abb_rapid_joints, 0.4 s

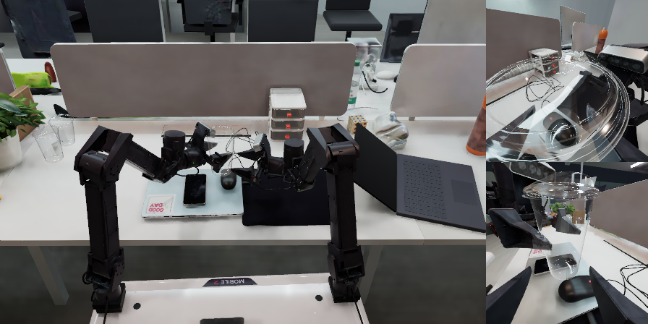R joints 14 113 50 60 -59 -4, 396 -43 143, 28 96 -4, 96 -28 0, 86. L joints -27 100 51 39 25 4, 415 13 178, 60 -77 -20, -79 -62 1, 78. Camera -623 -7 900, 80 -4 -60, -5 -100 0
T_ROB_R: MoveAbsJ [14.0,113.3,49.9,59.9,-58.7,-4.5], vmax, fine, tool0;
T_ROB_R: g_MoveTo 86.2;
T_ROB_L: MoveAbsJ [-27.2,99.8,50.9,38.6,25.0,4.4], vmax, fine, tool0;
T_ROB_L: g_MoveTo 77.8;

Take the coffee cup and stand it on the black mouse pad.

T_ROB_R: MoveAbsJ [18.2,116.2,54.4,58.1,-53.6,-3.8], vmax, fine, tool0;
T_ROB_R: g_MoveTo 86.0;
T_ROB_L: MoveAbsJ [-27.2,99.8,50.9,38.5,25.0,4.4], vmax, fine, tool0;
T_ROB_L: g_MoveTo 66.3;
